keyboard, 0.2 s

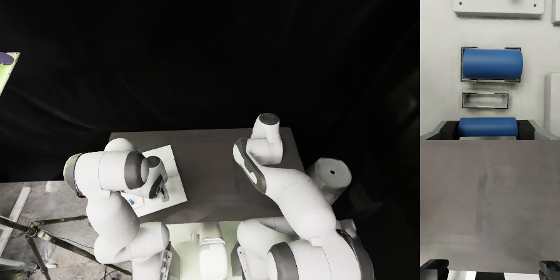R 213 897 522, 1 100 1, 100 -1 8, 78. L -246 1150 487, 0 100 0, -36 0 93, 49. Camera 1208, 1 82 57, 100 -1 0

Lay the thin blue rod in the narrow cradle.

L> a2 f8 x5
